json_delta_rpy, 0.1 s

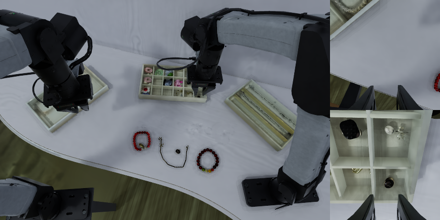R 315 -124 46, -11 1 -99, -10 -100 0, 24. L 230 222 126, -1 0 -100, 18 -98 0, 24. Camera -22 31 593, 45 -6 -89, -6 -100 3

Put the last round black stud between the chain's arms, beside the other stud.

{"right": {"position": {"x": 1.8, "y": -0.9, "z": -3.4}, "rotation": {"roll": 0.0, "pitch": -0.1, "yaw": 0.4}, "grip": 0.10}, "left": {"grip": 0.25}}
